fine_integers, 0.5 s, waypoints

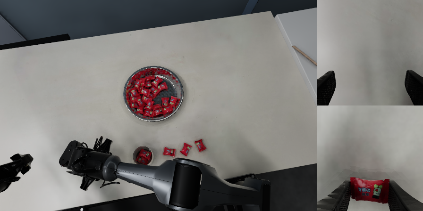R 176 152 38, 1 5 -100, 82 -58 -2, 43. L 202 367 160, 42 4 -91, 40 -90 14, 84. Camera 115 -43 760, 31 -5 -95, -18 -98 -1
17573,15186,3775,-27518,-14259,-431,4306,20239,36651,15991,29415,6744,6608,8390

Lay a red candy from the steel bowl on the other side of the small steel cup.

17548,15793,3075,-27388,-14495,-431,3842,20224,36653,15986,29434,6749,6598,8404
